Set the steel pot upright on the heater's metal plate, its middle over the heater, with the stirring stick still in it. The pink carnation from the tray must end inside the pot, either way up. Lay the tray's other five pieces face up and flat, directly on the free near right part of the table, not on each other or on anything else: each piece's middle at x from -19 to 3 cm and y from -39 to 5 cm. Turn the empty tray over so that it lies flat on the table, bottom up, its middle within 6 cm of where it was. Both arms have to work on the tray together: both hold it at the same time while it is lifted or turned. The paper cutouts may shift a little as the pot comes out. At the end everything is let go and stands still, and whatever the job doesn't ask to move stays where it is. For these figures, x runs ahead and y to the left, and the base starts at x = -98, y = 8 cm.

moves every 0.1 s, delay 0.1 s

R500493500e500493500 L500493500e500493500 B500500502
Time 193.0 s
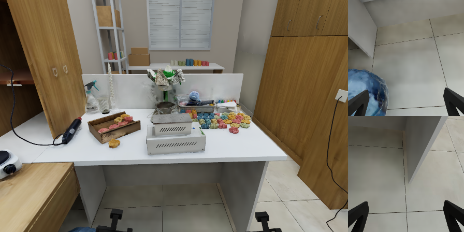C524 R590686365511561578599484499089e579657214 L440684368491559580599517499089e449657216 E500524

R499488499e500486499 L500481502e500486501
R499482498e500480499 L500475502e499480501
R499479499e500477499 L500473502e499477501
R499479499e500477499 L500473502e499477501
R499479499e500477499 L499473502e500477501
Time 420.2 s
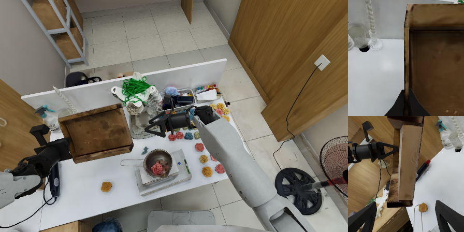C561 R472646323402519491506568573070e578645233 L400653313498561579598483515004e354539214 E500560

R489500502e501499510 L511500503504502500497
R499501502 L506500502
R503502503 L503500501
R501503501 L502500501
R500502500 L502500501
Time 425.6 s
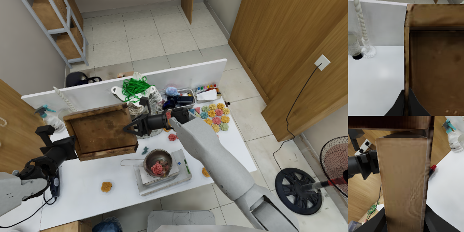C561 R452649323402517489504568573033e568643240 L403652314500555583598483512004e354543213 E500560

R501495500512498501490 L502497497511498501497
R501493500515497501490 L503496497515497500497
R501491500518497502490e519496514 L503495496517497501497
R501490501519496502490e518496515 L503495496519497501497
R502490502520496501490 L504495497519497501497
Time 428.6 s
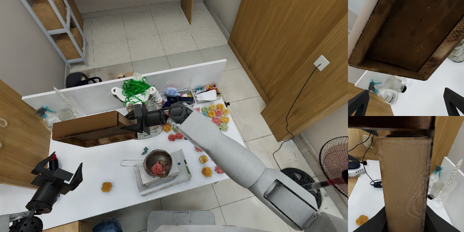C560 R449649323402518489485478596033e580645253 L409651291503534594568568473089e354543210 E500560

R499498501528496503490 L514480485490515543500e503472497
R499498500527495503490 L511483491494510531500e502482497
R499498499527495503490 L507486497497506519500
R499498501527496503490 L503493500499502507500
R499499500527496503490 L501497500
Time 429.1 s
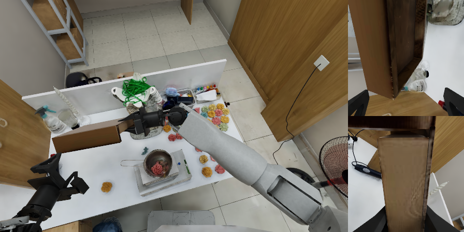C560 R448649322402518489480435573033e583644256 L413646286498546589521587455089e355535209 E500560

R499499499523496502490 L501497501
R499499499518497502490 L500497501
R499498500512498502490 L500497501e500500491
R500498500509499501490 L501497501e500501489
R500498501505500501490 L501496503
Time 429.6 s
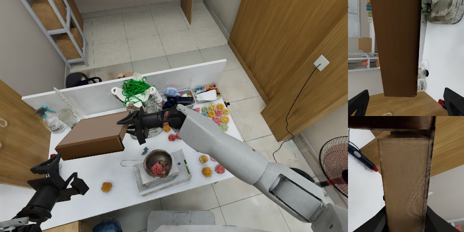C560 R448650321402518490479415548033e585643257 L413646285498547588521587455089e355535209 E500560

R500497501 L502494505
R500498501
L500501496
hold
L500498501
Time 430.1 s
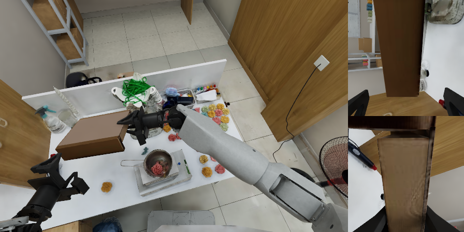C560 R448649321402518490479413545033e585643257 L413646286498547588520587455089e355535207 E500560

L501498501
L501498500
hold
hold
hold
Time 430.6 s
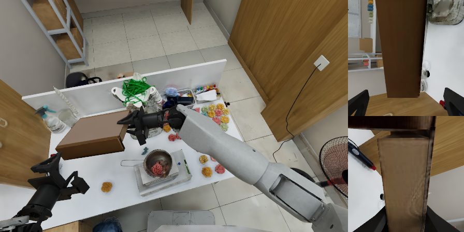C560 R448650321402518490480413545033e585643257 L414645286498546589521587455089e354536207 E500560

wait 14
L499501510
L498503519499501500500
L499508530
L497513537
L499514531
L500510523
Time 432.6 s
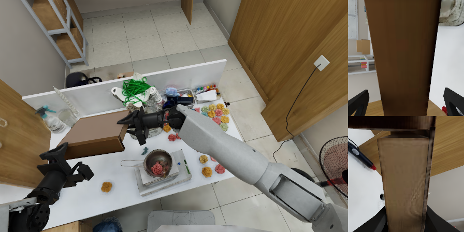C560 R448650321402518490480413545033e585643257 L414649297499547588520586454089e354543208 E500560

L500505511
L498501505
L499499502500499501460
L498498501500499501460
L499498501500500500460
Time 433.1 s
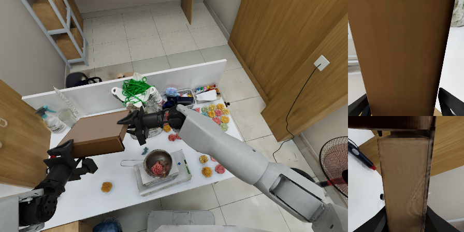C560 R448650321402518490480413544033e585643257 L414652301499547588520586454067e354548209 E500560

R500498501 L499498501500500499460
L500498501500500499460
R500498500 L500498501501500500460
R500498500 L501498500
R500498500
R500498500
R500498500
R500498500 L500498500
R500498500 L500498501
R500498500 L500498501
R500498500 L499498500
R499498500 L499498500
R499498500 L499497500
R500498500 L499497501
R499497500 L500497501
R499498500 L500498500
R500498500 L500498500
R500498500 L500498500
R500498500 L500498500
R500498500 L500498500
R500498500 L500498500
R500498500 L500498501
R500498500 L500498500
R500498500 L500498500
R500498500 L500498500
R499498499 L500498500
L499498500
hold
R500497500499499500539 L500498500
R500496500499499500539
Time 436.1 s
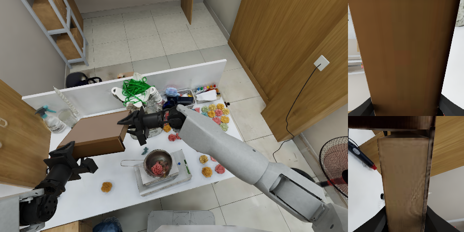C560 R448650321402518490480413545035e586642257 L414652301498547588520587454058e354549209 E500560

R507496501501499499534
R515500501502499497514
R530500503502499497500
R542501506501500496500
R557500508501500496500 L493500499
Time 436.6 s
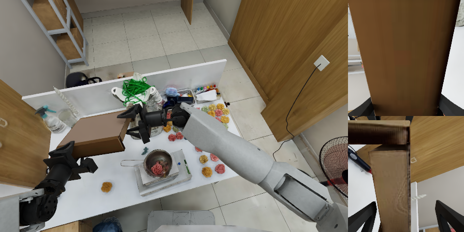C560 R453645321402514489482413546070e590641257 L414652301498547588520587454058e354548209 E500560

R565500508502500496500 L486501499499499501490
R571500509502500496500 L470504497499497502490
R573501509501500496500 L458506496499496503490
R570501508501500496500 L447508495500496505490
R568500507501500496500 L442509494499495505490
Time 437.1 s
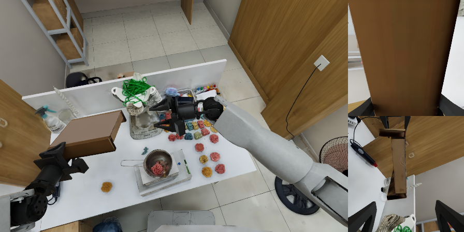C560 R484635327402514489482413546070e613629255 L404649302495547588520587455058e355540209 E500560

R557501505501500496500e543475493 L446517494500495505490
R548503504501500496500e536477495 L453524495501495505490
R534504502502499496500 L469537496505497505490
R523502502502499497500 L485547495507499505490
R511502500501499497500 L499555495507500504490
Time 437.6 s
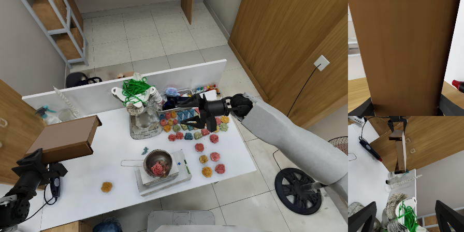C560 R506634330402516490481413546070e629621252 L380660300483542589514590460058e355543209 E500560

R506503500501500497500 L503558494506500503490
R504503500501500497500 L504557496508500504490
R504504499501499497500 L503557498509500505490e515568499
R504505500502499497500 L504560498508500504490e521572491
R504505500501500497500 L504563498507500504490e528577481
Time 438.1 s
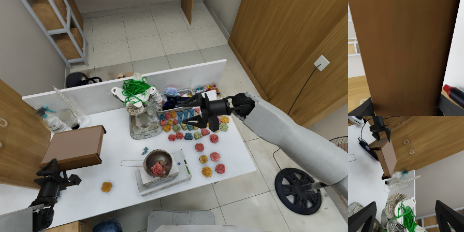C560 R507633329402515489482413546070e630620252 L379684298481531593508595470058e359571209 E500560

R503503500e506492504 L502567498505499503490e532575480
R502502500e506491504 L500573495e536574481
R502500501 L500572496e538569484
R501498502 L502567499e539564487
L502552501e534551489
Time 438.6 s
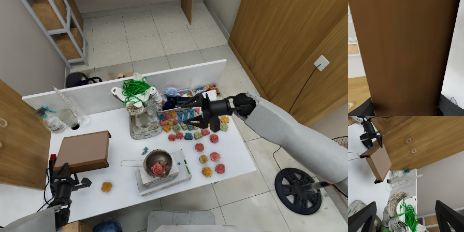C560 R507639328402517489480413545070e631624252 L378712299480525595504597475058e368601203 E500560

L502539500e529539490
L503527498
L503521495
L501514499
Re504493504 L500511502e515514492
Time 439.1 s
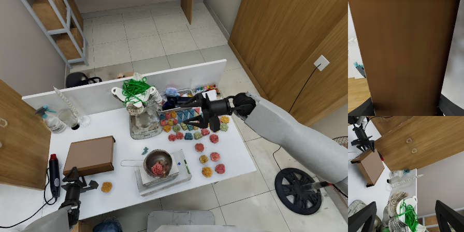C560 R507639328402517489480413545070e631624252 L378728298479526594505597475058e378616200 E500560

Re504493504 L501504504e511510492
R501498501
R501497502 L505505493
L502501497
L500497501
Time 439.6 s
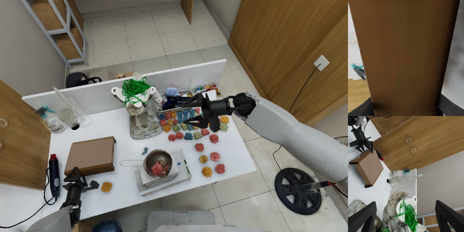C560 R507639329402517489480413545070e631623253 L378730299479525595504597475058e382620198 E500560

L499497502
L499497502
L500497502
L500497502
L499498501
R500498499
R500498499
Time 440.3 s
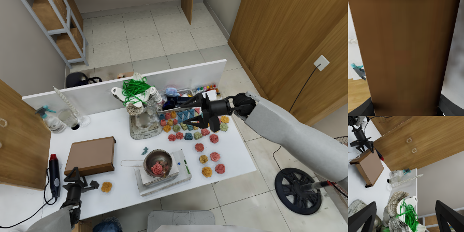C560 R507640328402517489480413545070e632623253 L378730299479525595504597475058e382620198 E500560

R499498500 L501498500
R499498500 L500498500
R499498499
R500498499
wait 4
R500498500
hold
R500498501
R500498500
hold
L500498500500500500533
L500498500500500500533
L500499500500500500530
L501500499499500500510
hold
